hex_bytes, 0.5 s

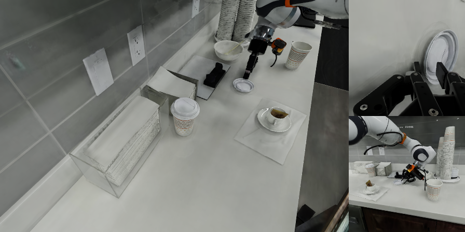R 337 553 747, -31 75 -58, -39 -66 -64, 26. Camera 576, 0 74 67, 100 -1 0

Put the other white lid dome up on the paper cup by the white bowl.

7FC7E48818067FF805D12
